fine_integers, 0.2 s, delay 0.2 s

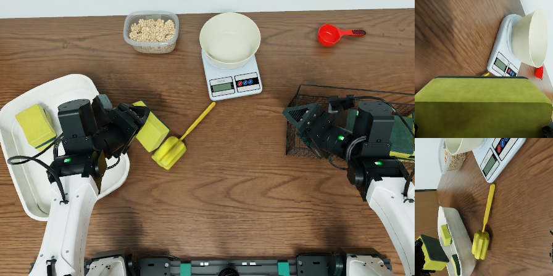R 322 -149 173, 61 62 -50, -20 -49 -85, 90. L 336 212 178, 67 -39 -64, 38 -56 74, 56. Camera 17 26 915, 34 3 -94, -1 -100 -4
32154,-14868,17275,-20585,6137,-5788,9012,33570,21235,17781,21969,8645,6925,5570

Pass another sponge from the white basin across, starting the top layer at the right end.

27703,-5784,19771,-16855,5919,219,9074,32782,8425,19548,16884,7538,2022,5222
